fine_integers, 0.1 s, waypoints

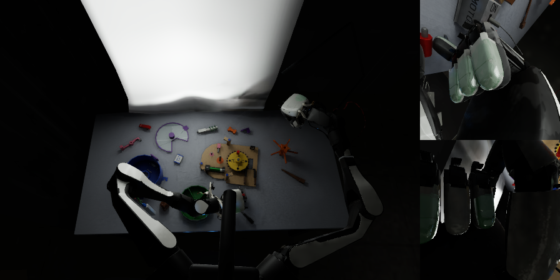R 539 -273 209, -25 34 -91, -82 -57 1, 0, tips 44 82 60, 46 61 67, 19 76 -1, 32 72 -13, 47 73 -29. L 191 -29 32, -19 -8 -98, 38 -92 0, 11, tips 16 -89 64, 20 -55 69, 9 -76 -4, 27 -74 -14, 44 -77 -30. Camera -31 42 1209, 42 2 -91, 5 -100 0
53874,-27267,20859,-25639,13364,5734,0,4371,8185,6009,4636,6118,6722,1927,7595,-112,3214,7222,-1293,4662,7268,-2865,19082,-2940,3189,30251,5974,-3172,1076,1569,-8944,6392,1990,-5535,6890,899,-7587,-426,2710,-7413,-1418,4437,-7713,-2968

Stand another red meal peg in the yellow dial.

53884,-27286,20826,-25536,13255,5631,0,4409,8236,6002,4625,6168,6696,1927,7595,-112,3214,7222,-1294,4662,7268,-2865,18824,-11278,5147,28570,8327,-3966,0,1568,-8951,6395,1990,-5522,6896,899,-7587,-427,2710,-7413,-1418,4440,-7715,-2964
